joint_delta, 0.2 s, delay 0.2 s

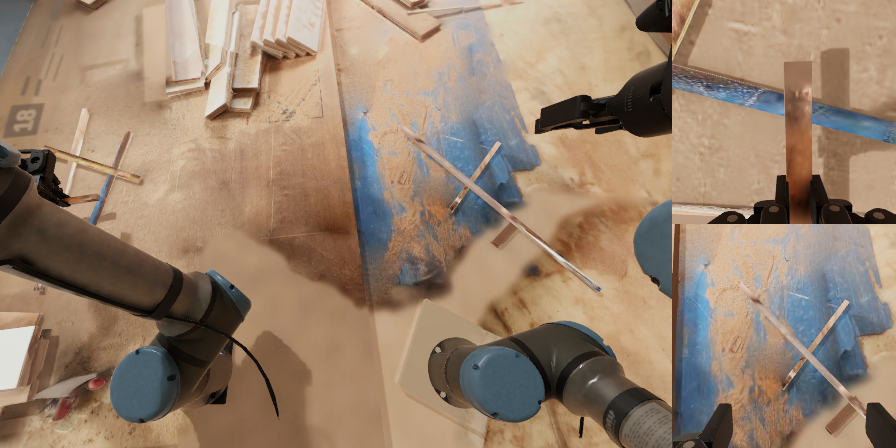R joints -74 -55 -109 -80 84 15, 372 -367 400, 46 0 -89, -1 -100 0, 87. L joints -32 -113 -105 -49 92 136, 419 730 51, -1 3 -100, -98 -20 0, 16. Camera 75 -18 755, 36 0 -93, 0 -100 0

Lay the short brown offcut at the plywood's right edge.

L430625371498499439484
